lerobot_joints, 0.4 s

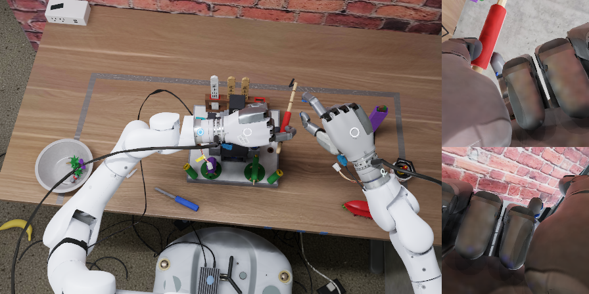R joints -80 -54 22 -132 -33 15 -11, 482 -150 442, 65 63 -41, -50 -5 -87, 28, tips -24 -145 239, -21 -179 239, -2 -142 143, 18 -144 136, 36 -150 126. L joints 28 32 28 -112 87 -45 16, 478 -115 325, 58 -60 -55, -7 -71 70, 13, tips -42 152 228, -42 172 229, -14 143 136, 7 145 130, 26 151 122. Camera -9 -10 1352, 38 4 -92, 10 -100 0
{"right_j1.pos": -80.1, "right_j2.pos": -54.5, "right_j3.pos": 21.8, "right_j4.pos": -132.3, "right_j5.pos": -32.6, "right_j6.pos": 14.5, "right_j7.pos": -11.2, "right_grip.pos": 30, "right_thumb_x.pos": -24.5, "right_thumb_y.pos": -144.6, "right_thumb_z.pos": 239.2, "right_index_x.pos": -21.1, "right_index_y.pos": -178.9, "right_index_z.pos": 238.9, "right_middle_x.pos": -2.1, "right_middle_y.pos": -142.3, "right_middle_z.pos": 142.7, "right_ring_x.pos": 17.9, "right_ring_y.pos": -144.3, "right_ring_z.pos": 136.4, "right_little_x.pos": 35.9, "right_little_y.pos": -150.5, "right_little_z.pos": 125.5, "left_j1.pos": 27.8, "left_j2.pos": 31.8, "left_j3.pos": 27.6, "left_j4.pos": -112.3, "left_j5.pos": 86.8, "left_j6.pos": -45.0, "left_j7.pos": 15.6, "left_grip.pos": 14, "left_thumb_x.pos": -41.6, "left_thumb_y.pos": 151.9, "left_thumb_z.pos": 228.0, "left_index_x.pos": -42.0, "left_index_y.pos": 172.4, "left_index_z.pos": 228.5, "left_middle_x.pos": -13.5, "left_middle_y.pos": 143.0, "left_middle_z.pos": 135.7, "left_ring_x.pos": 6.9, "left_ring_y.pos": 145.1, "left_ring_z.pos": 130.5, "left_little_x.pos": 25.6, "left_little_y.pos": 151.5, "left_little_z.pos": 121.6}

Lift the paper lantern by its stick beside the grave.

{"right_j1.pos": -66.9, "right_j2.pos": -67.0, "right_j3.pos": 14.0, "right_j4.pos": -116.1, "right_j5.pos": -38.2, "right_j6.pos": 30.7, "right_j7.pos": -20.7, "right_grip.pos": 32, "right_thumb_x.pos": -24.5, "right_thumb_y.pos": -144.5, "right_thumb_z.pos": 239.2, "right_index_x.pos": -21.1, "right_index_y.pos": -178.9, "right_index_z.pos": 238.9, "right_middle_x.pos": -2.1, "right_middle_y.pos": -142.2, "right_middle_z.pos": 142.8, "right_ring_x.pos": 17.8, "right_ring_y.pos": -144.4, "right_ring_z.pos": 136.3, "right_little_x.pos": 35.9, "right_little_y.pos": -150.5, "right_little_z.pos": 125.5, "left_j1.pos": 27.8, "left_j2.pos": 31.8, "left_j3.pos": 27.6, "left_j4.pos": -112.3, "left_j5.pos": 86.8, "left_j6.pos": -45.0, "left_j7.pos": 15.6, "left_grip.pos": 0, "left_thumb_x.pos": -41.6, "left_thumb_y.pos": 151.8, "left_thumb_z.pos": 228.0, "left_index_x.pos": -42.0, "left_index_y.pos": 172.4, "left_index_z.pos": 228.5, "left_middle_x.pos": -13.6, "left_middle_y.pos": 143.0, "left_middle_z.pos": 135.7, "left_ring_x.pos": 6.9, "left_ring_y.pos": 145.1, "left_ring_z.pos": 130.5, "left_little_x.pos": 25.6, "left_little_y.pos": 151.6, "left_little_z.pos": 121.5}
